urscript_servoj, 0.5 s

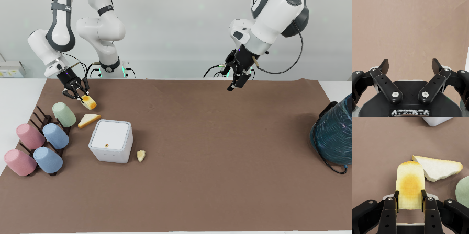R joints -7 -31 -24 -170 43 141 -112, 345 -464 67, 38 48 -79, 78 -63 -1, 31. L joints -26 -18 3 -122 -19 112 71, 451 175 289, 3 -34 -94, -100 -8 0, 87. Camera 1057 -55 879, -59 4 -80, 2 100 3
servoj([-0.1184, -0.5448, -0.4194, -2.9632, 0.7446, 2.4656, -1.9479]) # right
rq_move(164) # right
servoj([-0.4542, -0.3122, 0.0449, -2.1349, -0.3291, 1.9612, 1.2441]) # left
rq_move(3) # left

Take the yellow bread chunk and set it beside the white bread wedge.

servoj([-0.1143, -0.5417, -0.4288, -2.9565, 0.7454, 2.4620, -1.9511]) # right
rq_move(255) # right
rq_move(1) # left
